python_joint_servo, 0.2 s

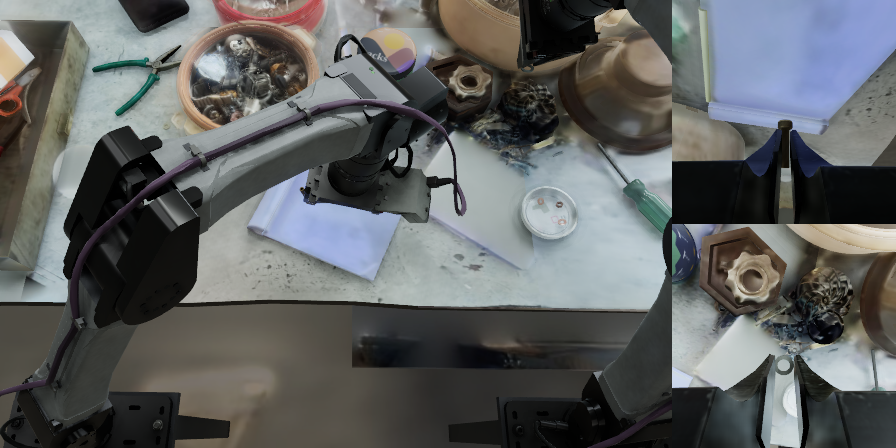R joints 9 112 106 -55 0 0, 450 -243 162, 47 7 -88, 15 -99 0, 15. L joints -50 130 112 -76 -8 49, 295 35 63, 6 15 -99, -99 16 -3, 7. Camera -7 -4 712, 37 1 -93, 1 -100 -1
right.servo_j([0.150, 1.962, 1.851, -0.967, -0.003, 0.000])
right.gripper.move(0.015)
left.servo_j([-0.877, 2.275, 1.956, -1.328, -0.139, 0.851])
left.gripper.move(0.007)

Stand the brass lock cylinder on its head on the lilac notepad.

right.servo_j([0.152, 1.966, 1.871, -0.989, 0.002, -0.002])
right.gripper.move(0.000)
left.servo_j([-0.929, 2.303, 1.940, -1.377, -0.254, 0.977])
left.gripper.move(0.000)
